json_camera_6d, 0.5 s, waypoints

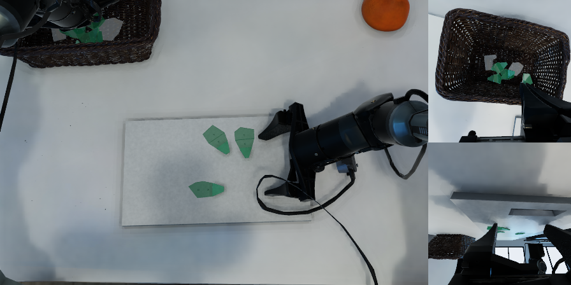R 96 35 857, -63 29 72, 6 94 -33, 95. L -222 -210 846, 7 -5 100, 97 -25 -8, 1. Camera 851, -3 -32 -95
{"right": {"position": [0.096, 0.035, 0.857], "rotation": [0.775, 0.160, 0.611, 0.061, 0.944, -0.325], "gripper": 0.095}, "left": {"position": [-0.222, -0.210, 0.846], "rotation": [-0.250, -0.968, -0.029, 0.966, -0.248, -0.078], "gripper": 0.001}}

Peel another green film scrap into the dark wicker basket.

{"right": {"position": [0.112, 0.050, 0.877], "rotation": [0.825, 0.177, 0.536, 0.037, 0.931, -0.364], "gripper": 0.095}, "left": {"position": [-0.228, -0.225, 0.839], "rotation": [-0.247, -0.966, -0.075, 0.967, -0.240, -0.089], "gripper": 0.000}}
